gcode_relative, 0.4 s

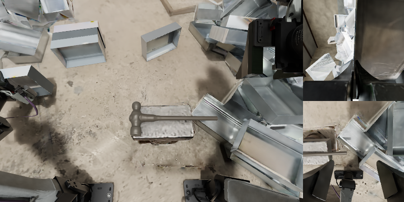R 273 -266 302, 45 -1 -89, -2 -100 0, 87. L 392 527 151, 100 -5 -4, -4 -6 -100, 3. Camera 78 1 559, 44 -3 -90, -2 -100 2

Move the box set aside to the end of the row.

T2 G91 G1 X0.9 Y-0.1 Z-2.0 A0.0 B0.0 C0.2 S0.0
